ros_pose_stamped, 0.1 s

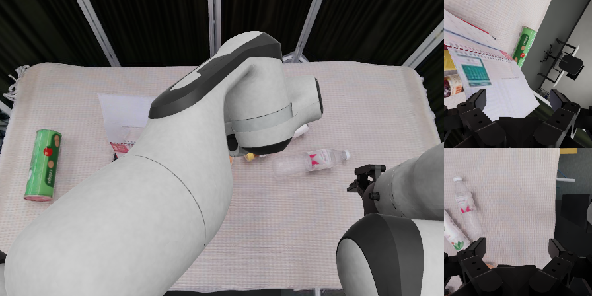R 335 -247 311, 3 0 -100, -100 -1 -3, 85. L 523 129 263, 4 87 -50, -43 46 78, 85. Camera 238 -5 856, 37 2 -93, 6 -100 0
right_pose: {position: {x: 0.3352, y: -0.2468, z: 0.3107}, orientation: {x: -0.709, y: 0.705, z: -0.009, w: 0.009}}
right_gripper: {position: 0.0849}
left_pose: {position: {x: 0.5229, y: 0.1291, z: 0.2628}, orientation: {x: -0.180, y: 0.846, z: 0.486, w: 0.126}}
left_gripper: {position: 0.0850}

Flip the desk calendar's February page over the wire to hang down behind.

left_pose: {position: {x: 0.5666, y: 0.1283, z: 0.2401}, orientation: {x: -0.144, y: 0.858, z: 0.482, w: 0.101}}
